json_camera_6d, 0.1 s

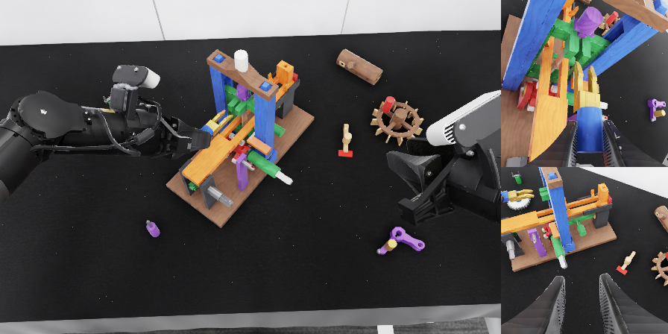R 175 -13 462, -42 -30 86, 84 -47 25, 24. L -78 -43 609, 73 1 69, 67 22 -71, 18. Camera 704, -2 -47 -88
{"right": {"position": [0.175, -0.013, 0.462], "rotation": [-0.331, -0.828, -0.452, 0.844, -0.474, 0.251], "gripper": 0.024}, "left": {"position": [-0.078, -0.043, 0.609], "rotation": [0.159, -0.975, -0.157, 0.669, 0.224, -0.709], "gripper": 0.018}}

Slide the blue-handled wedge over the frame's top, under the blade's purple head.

{"right": {"position": [0.175, -0.013, 0.462], "rotation": [-0.331, -0.828, -0.452, 0.844, -0.474, 0.251], "gripper": 0.025}, "left": {"position": [-0.074, -0.049, 0.609], "rotation": [0.151, -0.973, -0.173, 0.666, 0.229, -0.710], "gripper": 0.000}}
